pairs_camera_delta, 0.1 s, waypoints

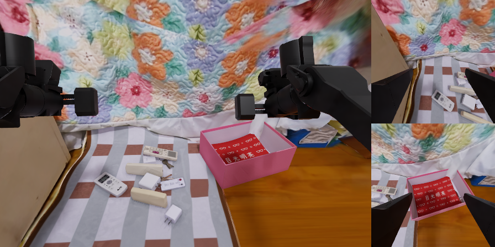R 211 -31 554, -3 12 99, 100 -1 3, 86. L -294 -47 510, -6 -4 100, 100 -3 6, 86. Camera 569, 0 -84 -55

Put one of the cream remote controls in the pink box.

L: position x=-10 y=-45 z=-113 rotation rx=+26.6 ry=-3.3 rz=+0.8
